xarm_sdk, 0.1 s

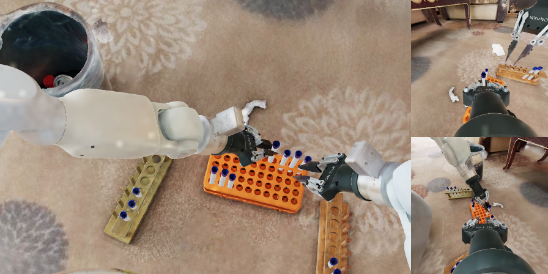R 459 -95 224, 18 57 -80, 96 -27 2, 24. L 521 -36 144, 33 -63 -70, -89 -46 -1, 12. Camera 87 -15 1212, 36 12 -92, 31 -95 0
right.set_servo_cartesian([458.5, -95.2, 224.4, 178.3, -36.8, 75.2])
right.set_gripper_position(203)
left.set_servo_cartesian([521.0, -35.7, 143.5, -179.3, -45.3, -63.3])
left.set_gripper_position(97)

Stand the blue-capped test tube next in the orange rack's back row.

right.set_servo_cartesian([455.2, -113.7, 216.1, 178.7, -39.9, 71.9])
right.set_gripper_position(212)
left.set_servo_cartesian([529.4, -37.5, 135.9, -179.0, -45.1, -63.6])
left.set_gripper_position(0)
